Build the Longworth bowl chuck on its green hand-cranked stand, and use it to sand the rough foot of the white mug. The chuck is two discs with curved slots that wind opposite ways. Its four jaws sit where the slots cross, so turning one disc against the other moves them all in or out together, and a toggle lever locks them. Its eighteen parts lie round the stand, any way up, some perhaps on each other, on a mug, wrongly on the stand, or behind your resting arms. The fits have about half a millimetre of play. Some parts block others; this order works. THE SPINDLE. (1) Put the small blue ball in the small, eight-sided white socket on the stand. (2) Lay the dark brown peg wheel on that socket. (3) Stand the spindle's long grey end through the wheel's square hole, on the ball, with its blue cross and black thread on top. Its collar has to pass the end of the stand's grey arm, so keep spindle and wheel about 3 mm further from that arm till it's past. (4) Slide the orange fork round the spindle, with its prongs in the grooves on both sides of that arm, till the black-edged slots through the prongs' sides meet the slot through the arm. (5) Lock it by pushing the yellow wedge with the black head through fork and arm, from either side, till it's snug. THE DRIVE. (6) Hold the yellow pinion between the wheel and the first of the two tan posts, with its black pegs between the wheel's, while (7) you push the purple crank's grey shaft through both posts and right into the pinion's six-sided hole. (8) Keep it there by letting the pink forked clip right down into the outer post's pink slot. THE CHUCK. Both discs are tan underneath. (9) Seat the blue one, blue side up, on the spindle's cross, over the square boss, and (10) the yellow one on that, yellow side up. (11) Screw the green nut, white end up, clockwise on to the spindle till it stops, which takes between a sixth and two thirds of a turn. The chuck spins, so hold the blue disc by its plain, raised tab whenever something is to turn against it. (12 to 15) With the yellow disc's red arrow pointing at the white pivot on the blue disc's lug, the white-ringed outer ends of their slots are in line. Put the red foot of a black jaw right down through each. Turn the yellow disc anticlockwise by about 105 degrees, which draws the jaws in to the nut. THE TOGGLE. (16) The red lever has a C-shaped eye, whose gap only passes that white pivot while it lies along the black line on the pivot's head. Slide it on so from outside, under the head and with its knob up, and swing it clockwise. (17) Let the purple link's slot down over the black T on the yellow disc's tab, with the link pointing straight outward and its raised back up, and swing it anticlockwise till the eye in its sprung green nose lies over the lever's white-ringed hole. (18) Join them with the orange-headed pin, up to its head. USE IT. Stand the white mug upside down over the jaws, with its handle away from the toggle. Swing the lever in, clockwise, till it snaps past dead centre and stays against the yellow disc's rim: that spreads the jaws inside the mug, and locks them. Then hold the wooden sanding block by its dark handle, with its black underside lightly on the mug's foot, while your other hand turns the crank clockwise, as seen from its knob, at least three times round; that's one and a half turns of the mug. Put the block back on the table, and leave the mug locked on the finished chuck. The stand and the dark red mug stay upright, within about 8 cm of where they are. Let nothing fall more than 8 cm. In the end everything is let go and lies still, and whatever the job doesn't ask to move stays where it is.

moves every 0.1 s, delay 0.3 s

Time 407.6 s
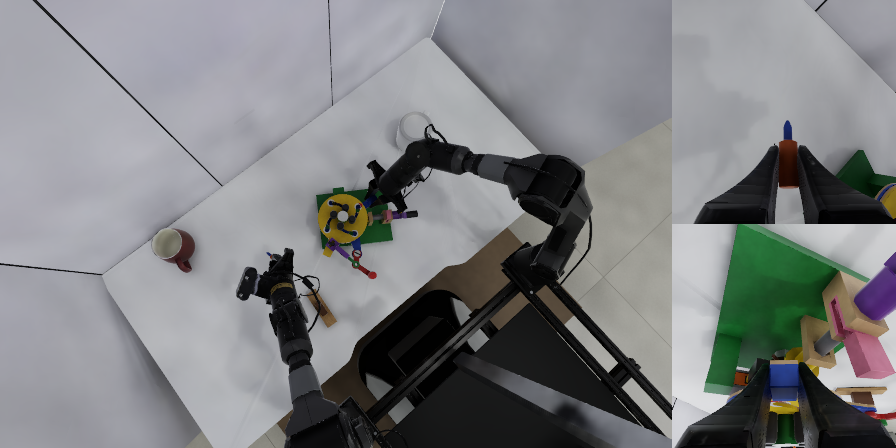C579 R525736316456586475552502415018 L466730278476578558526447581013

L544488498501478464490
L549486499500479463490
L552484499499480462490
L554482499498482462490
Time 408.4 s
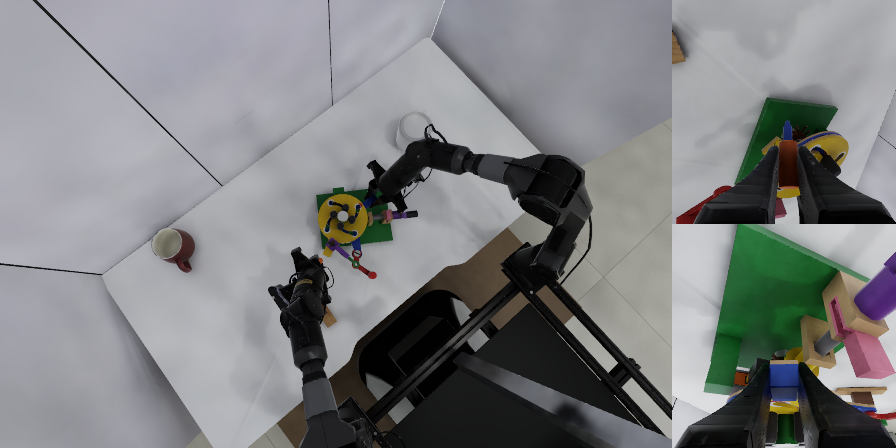C579 R525736316456586475552502415018 L494723277513584553445462574013

L539492496493492475490
L529498497494495481490
L522504497495496486490
L514509497496498491490
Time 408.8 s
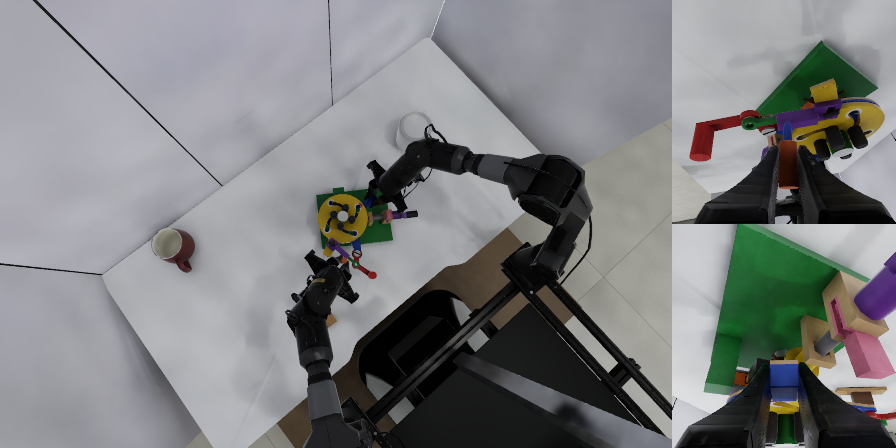C579 R525736316456586475552502415018 L508720276533580551426488567013

L510513496497499494490
L507511496498500496490
L505508497
L503505498
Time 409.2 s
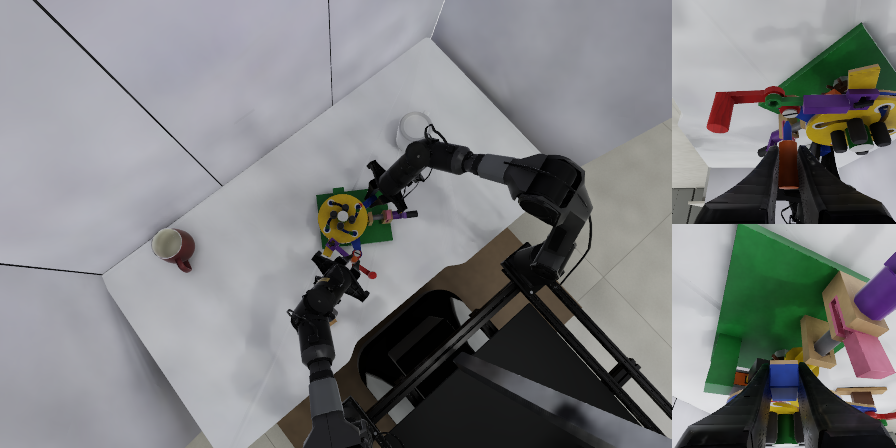C579 R525736316456586475552502415018 L512721276539577550423498564013

L503505498
L503505498
L502505497
L502504498
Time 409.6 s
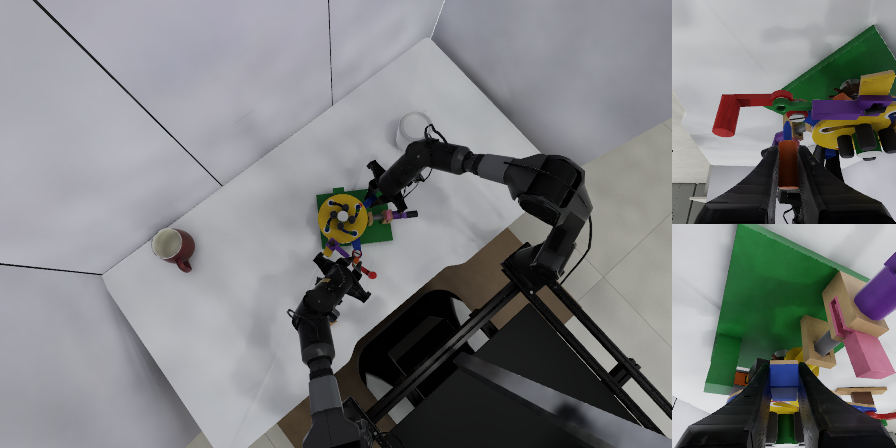C579 R525736316456586475552502415018 L513722276540577550423499564013

L501502499
hold
hold
hold
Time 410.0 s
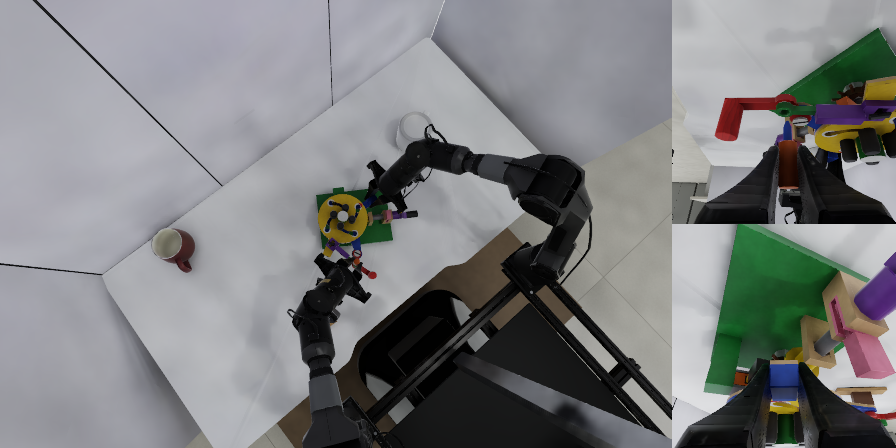C579 R525736316456586475552502415018 L514723275541577549423500564013

L500500500
L501501500
L501502499
L501502499
L501503499
L501503499
L501503500
L500503500
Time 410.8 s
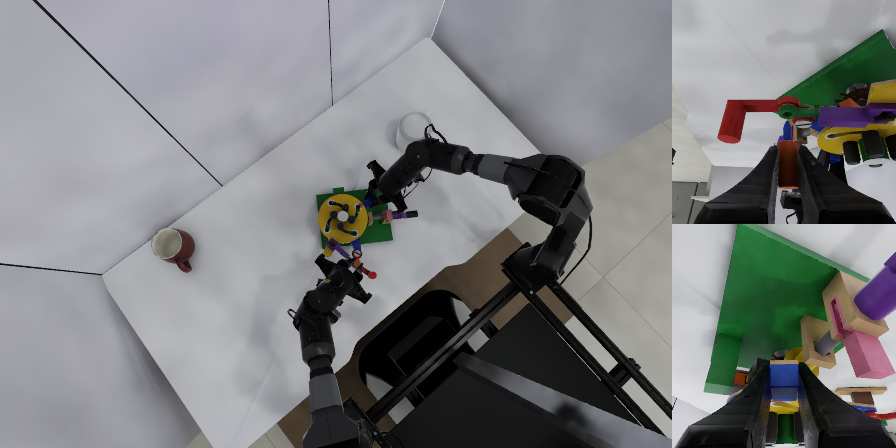C579 R525736316456586475552502415018 L514723275542577549423501564014

L500504500
L500504500
L499504500
L499503500
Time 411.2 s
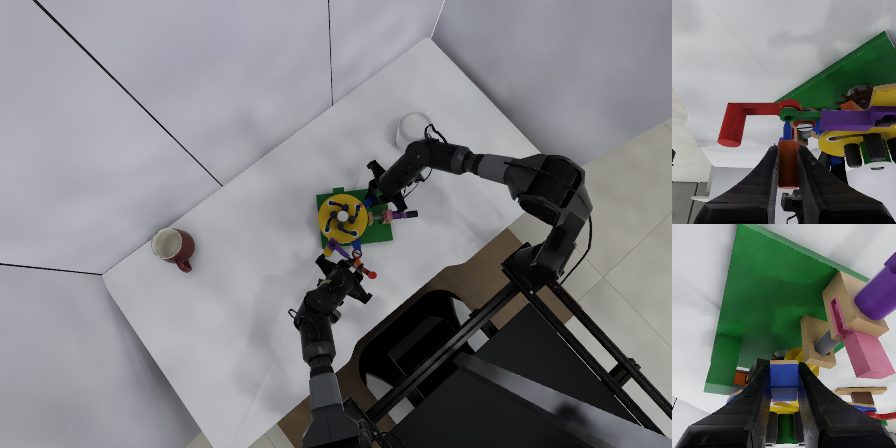C579 R525736316456586475552502415018 L514724275542577549423501564014

hold
hold
hold
hold
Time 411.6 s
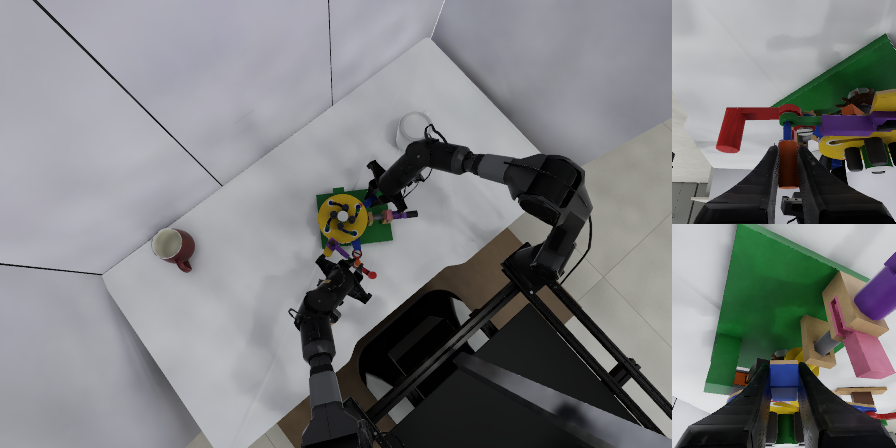C579 R525736316456586475552502415018 L514725275541577549423500564014

hold
L500501500
L500502501
L501503501
L501504502
L502505502
L502505502
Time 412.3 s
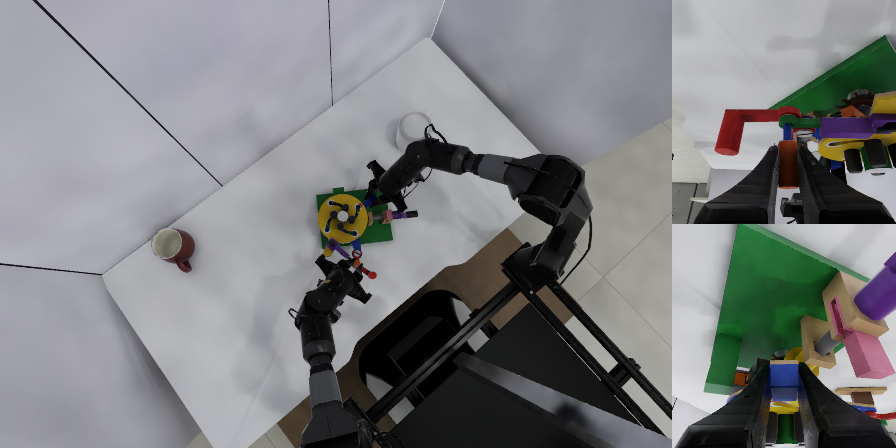C579 R525736316456586475552502415018 L514726275541577549423501564014

L503505501
L502505501
L502506501
L502507501
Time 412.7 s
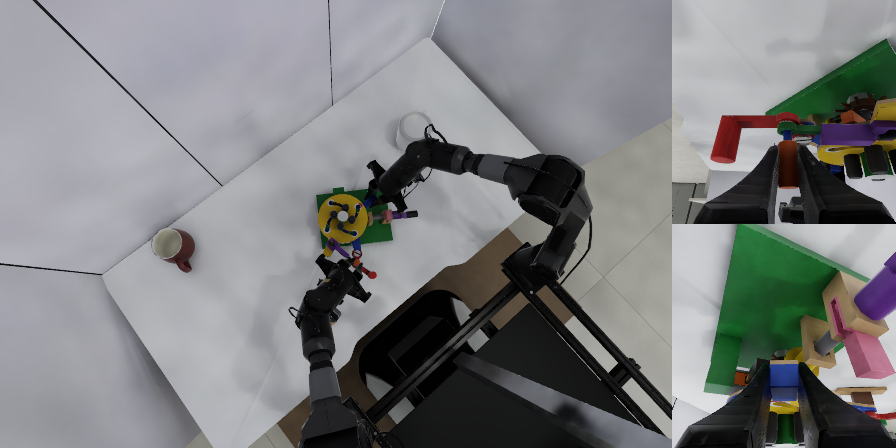C579 R525736316456586475552502415018 L514728275541577549423501564014

L501507501
L501505501
L501503501
L501502501
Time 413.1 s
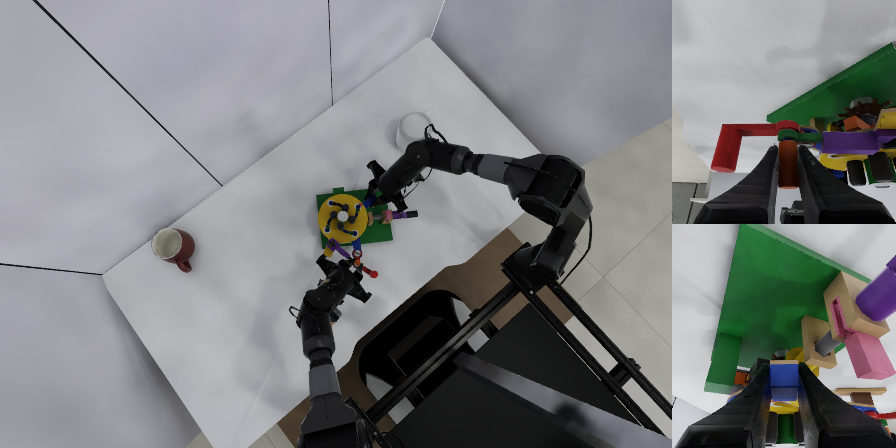C579 R525736316455586475553503415018 L515730275542577549423501564014

L501502501
L501502501
L501502501
L500500500
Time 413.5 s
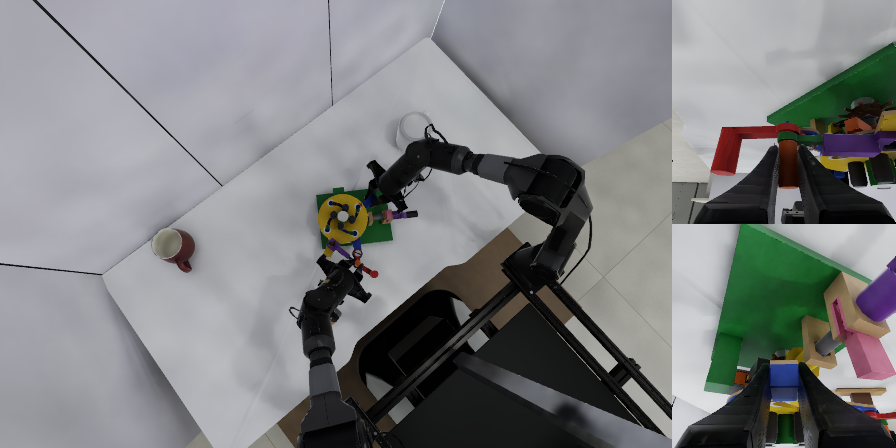C579 R525736316455586475553503415018 L515730275542577549423501564014

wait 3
L500500500500500500516
L500500500500500500516
L500500500500500500512
hold
L502498499
L502499500
L501499500
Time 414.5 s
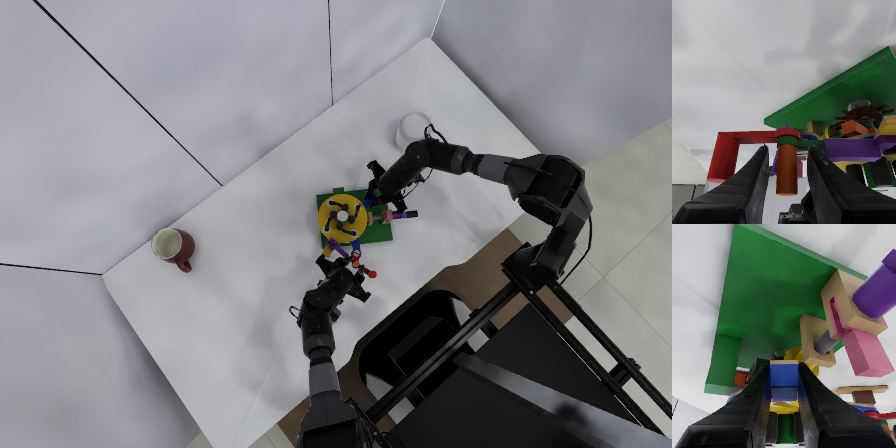C579 R525736316456586475551501414018 L514730276540577549423500564028

hold
hold
hold
L499495498
L497492496
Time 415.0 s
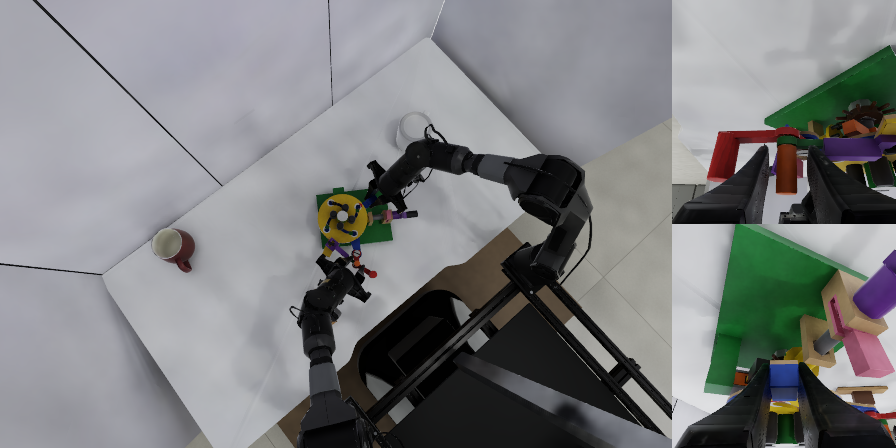C579 R525736316456586475552502415018 L514730275541577549423500564028

L494489494
L492487493
L492487493
L493488493
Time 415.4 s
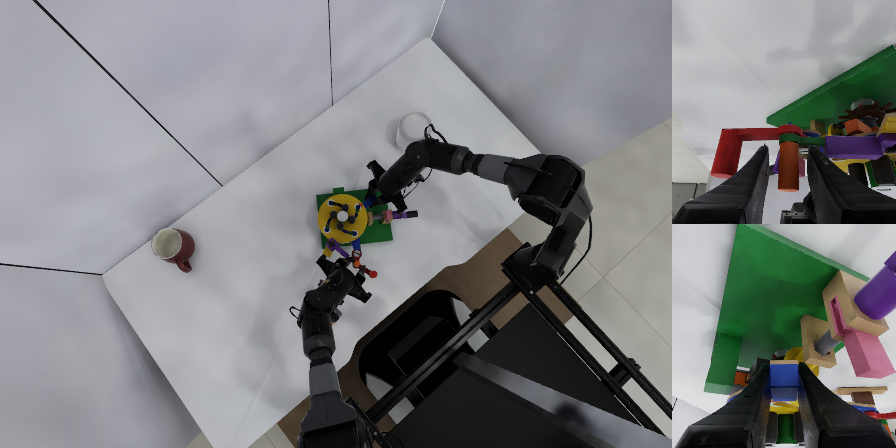C579 R525736316456586475552502415018 L514729275542577549423501564028

L494489494
L494490494
L494491495
L494491495
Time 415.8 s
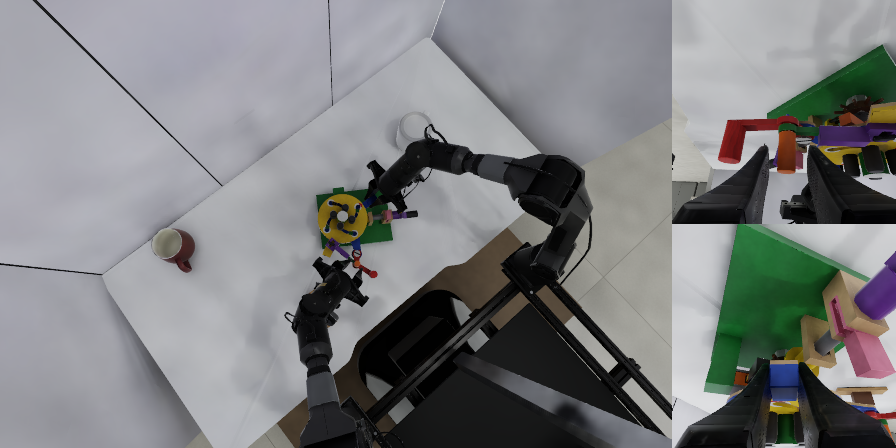C579 R525736316456586475552502415018 L512726273542577549423501564028

R500500500500500500515 L496493496
R500500501500500500515 L497495498
R500500500500500500510 L498496499
L498497499
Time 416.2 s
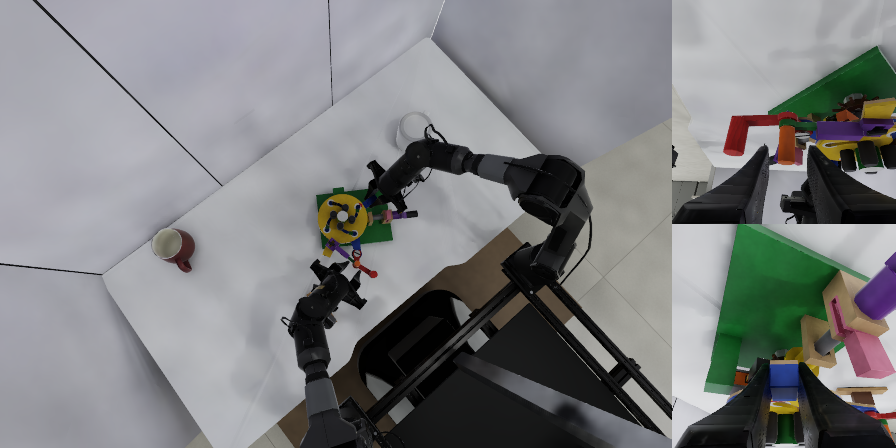C579 R525736316455586475552502415026 L511724271542577549423501564028

L497497499
L497497499
L498498500
hold
hold
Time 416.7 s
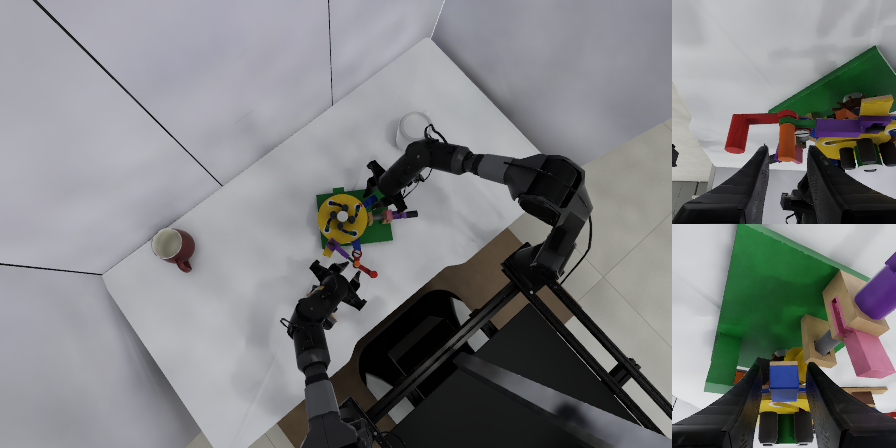C579 R525736316455586475552502415032 L511723271542577549423501564028

hold
R502498502
R503495503
R507486505
R512478508
R516476510501499499500
R518477511503498498500
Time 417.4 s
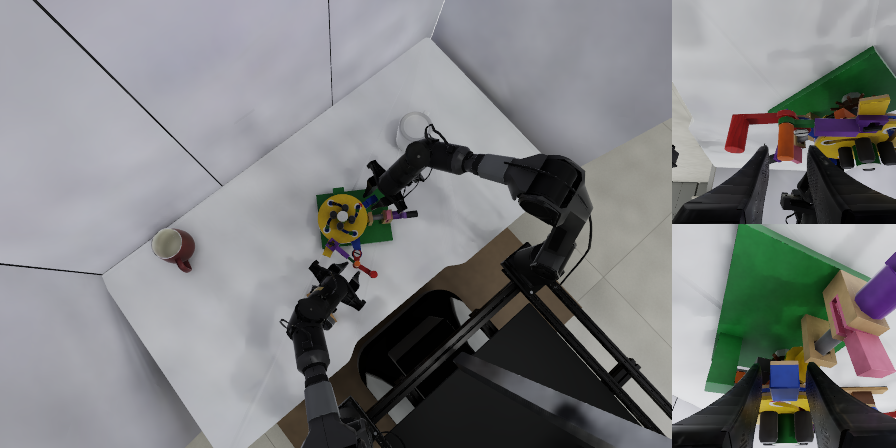C579 R525735316455586475552503415032 L511723271541577549423501564028

R518485513507496498500
R517490516510494497500
R518495522515491496540
R520496527520488495540
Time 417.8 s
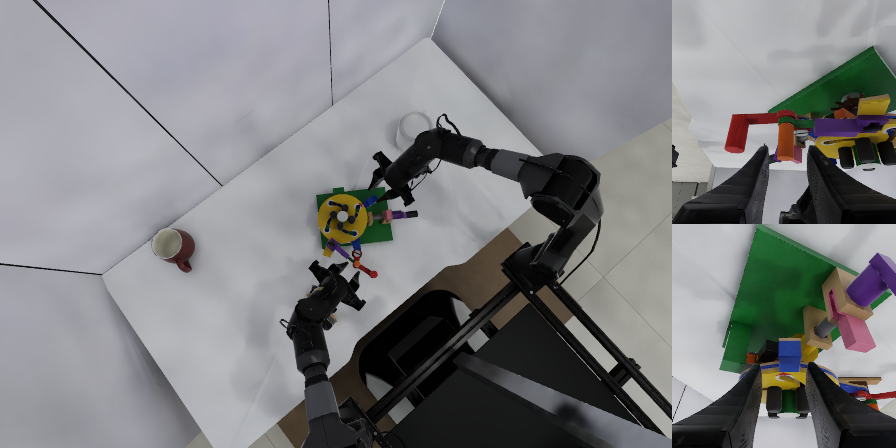C579 R529727320454586477554506416032 L511723271541577549423500564028

R524494535526484495540
R525492542530482494534
R527492547533480492521
R528492548534479491507
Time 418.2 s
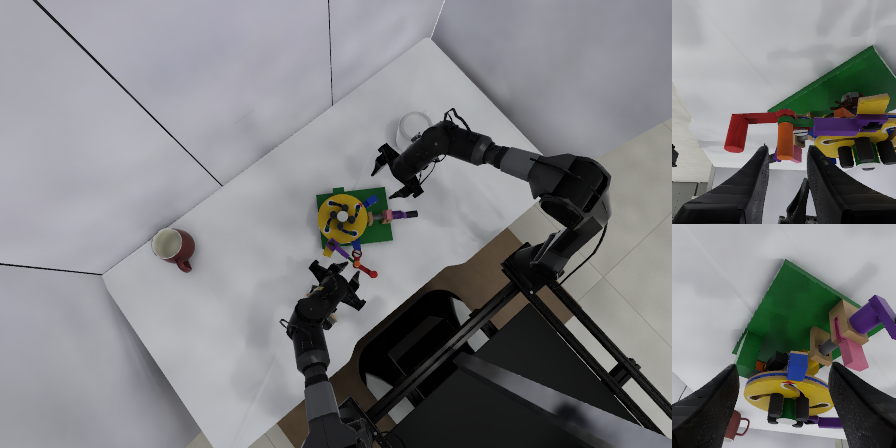C579 R534725326460591487563518425078 L511723271541577549423500564028

R528495548533478488500
R529498546531477486500
R529504543529476483500
R529508541528475482500
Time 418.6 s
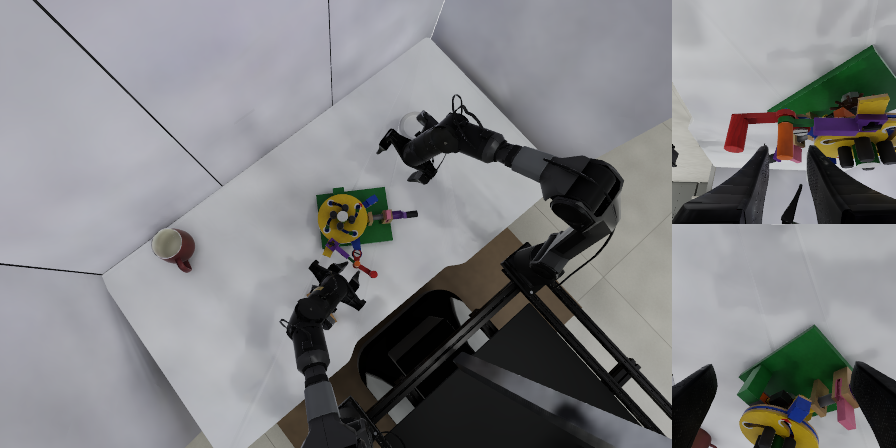C579 R542722341467594512580535451099 L511723271541577549423500564028

R527511537525475481500
R525514533522475480500
R521515527518477481500
R518517523515478482500
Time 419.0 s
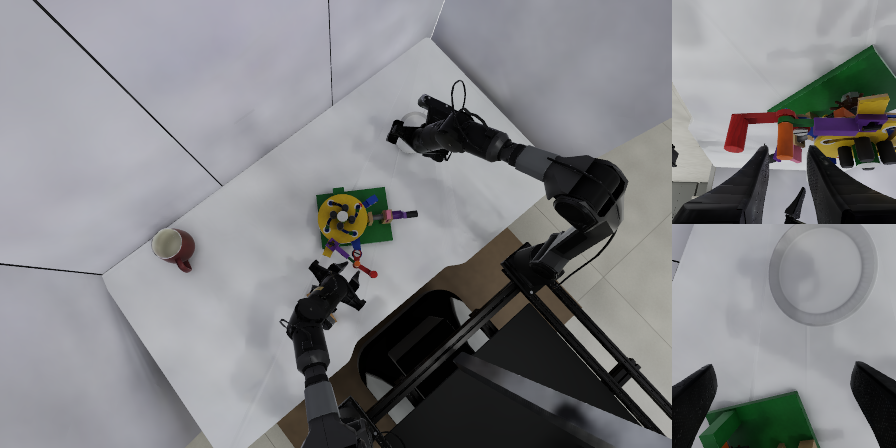C579 R550724354477592532594529484099 L511723271541577549423500564028

R514516518512481484500
R512515515510483486500
R509512511508487489500
R507510508505490492500
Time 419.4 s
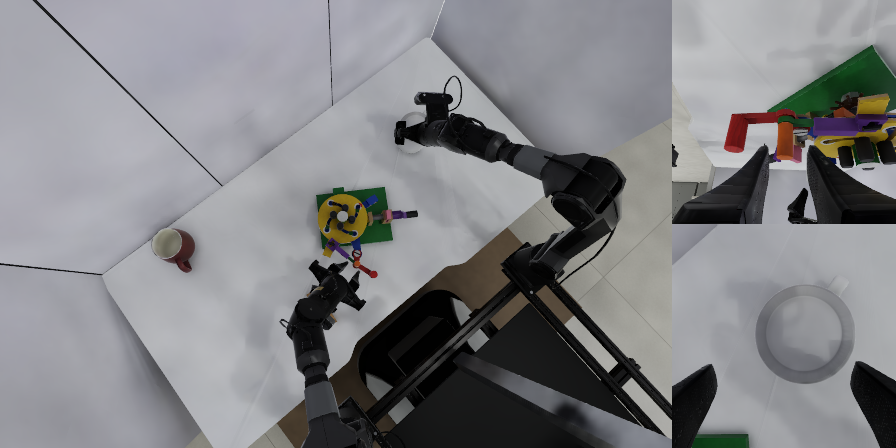C579 R555727362483588544599513511099 L511723271541577549423500564028

R506508504503494495500
R505507502501496496500
R504507501501498497500
R504506501500498497500
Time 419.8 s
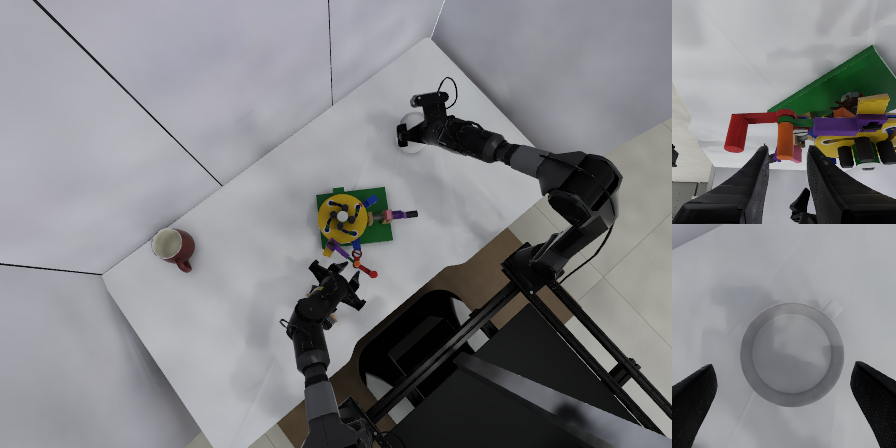C579 R556728365485587548597504523099 L511723271541577549423500564028

R504506501
R503506501
R502504500
hold
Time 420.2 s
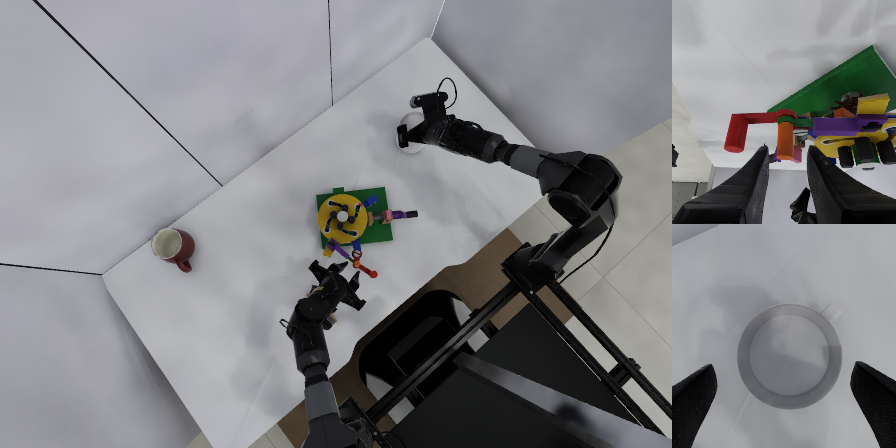C579 R557729365486587548597503524099 L511723271541577549423500564028

hold
hold
hold
R500503502
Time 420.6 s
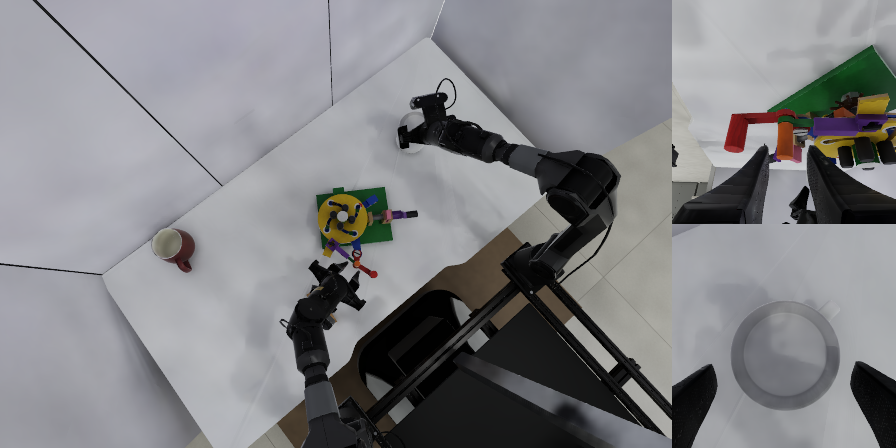C579 R557730365486587547597502525099 L511723271541577549423500564028

R500505504
R498511507
R498515509501501501500
R497512509
R497509509
R497508507
R497507507
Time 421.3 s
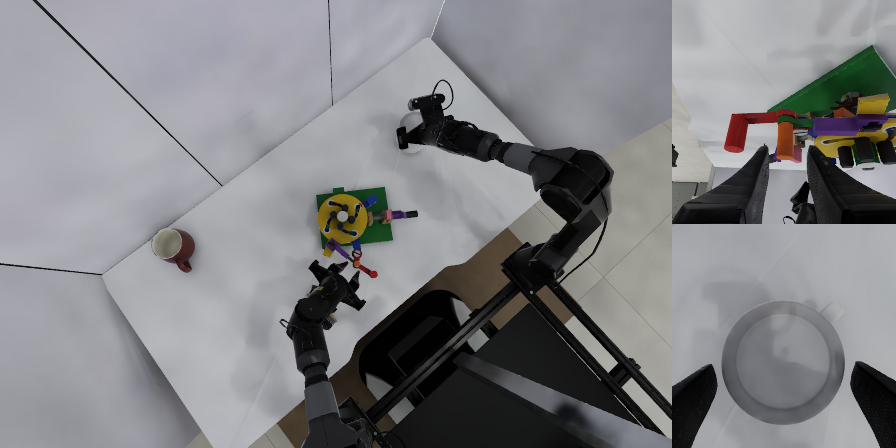C579 R557735367487587548597501526099 L511723271541577549423500564028

R497506507
R496503507
R496502508
R496502508
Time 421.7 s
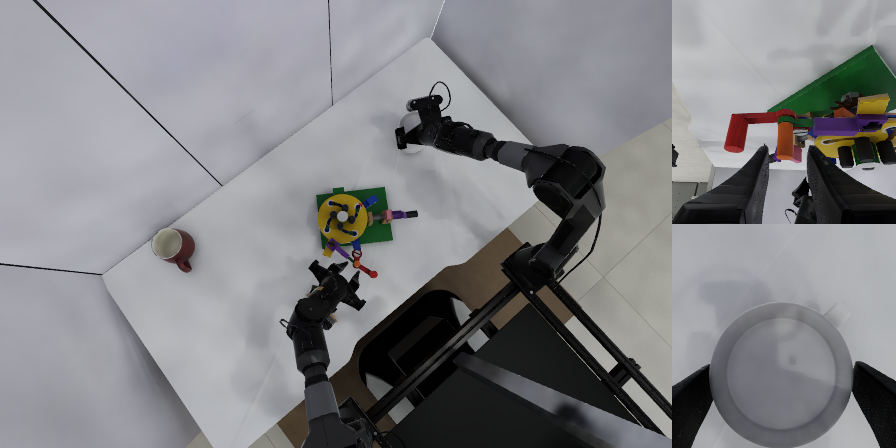C579 R557739368487587547597500526099 L511723271541577549423500564028

R496501507
R496498505
R496496504
R496495504
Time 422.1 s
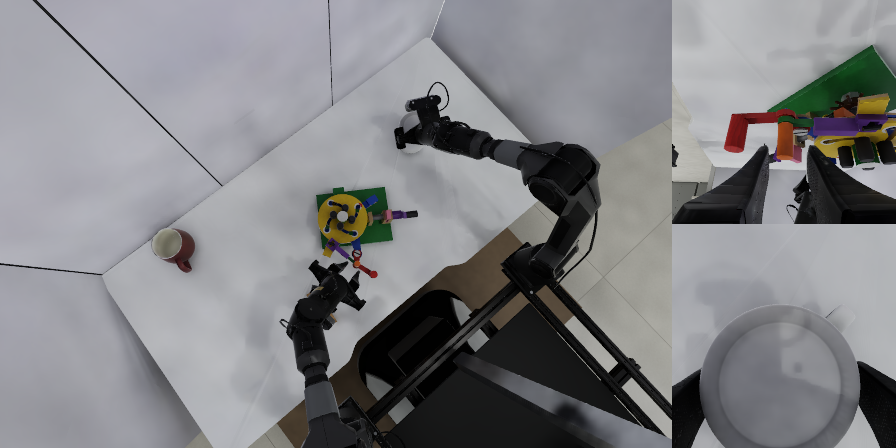C579 R557741370487587547597500526099 L511723271541577549423500564028

R497495504
R497495504
R498497503
R498498501
hold
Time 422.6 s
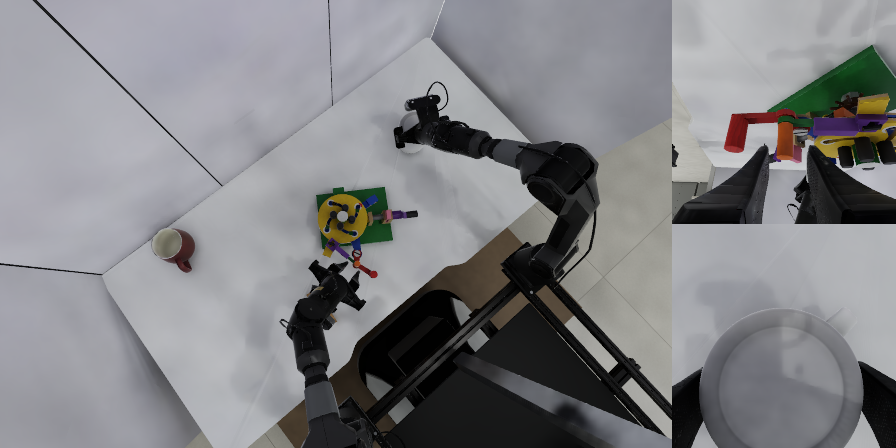C579 R557740370487587548597501526099 L511723271541577549423500564028

hold
hold
R500500500499499499483
R500500500499499499483
